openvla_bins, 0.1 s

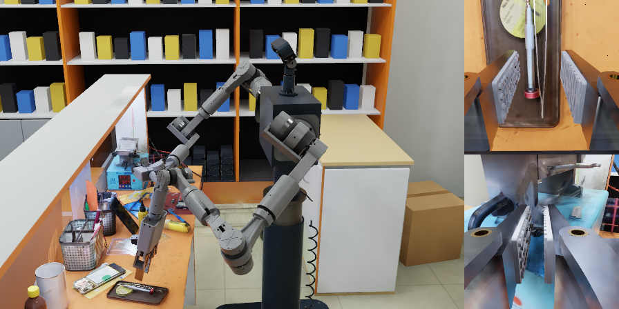R -414 47 2249, -50 -18 85, 87 -16 47, 9. L -268 350 1548, -25 88 40, 26 -34 90, 32. Base. Camera 929, 0 -94 -34

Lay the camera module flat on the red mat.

129 128 127 128 128 128 20 128 128 128 128 128 128 107 128 128 128
